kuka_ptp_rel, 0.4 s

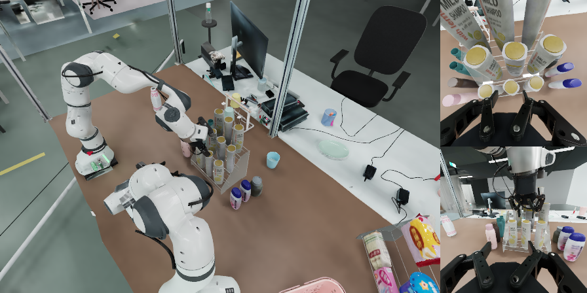R joints 55 22 37 -127 -100 97 144, 235 44 231, 95 20 -22, 21 -98 0, 88. L joints -24 17 -34 -112 40 135 -74, 424 12 250, 40 -5 -91, -13 -99 0, 62. Camera -54 -692 1262, 42 51 -76, 78 -63 0

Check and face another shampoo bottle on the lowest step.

L: PTP_REL {A1 -0.85, A2 3.90, A3 1.80, A4 0.58, A5 3.96, A6 2.25, A7 -2.57}
L: GRIP(62.8)
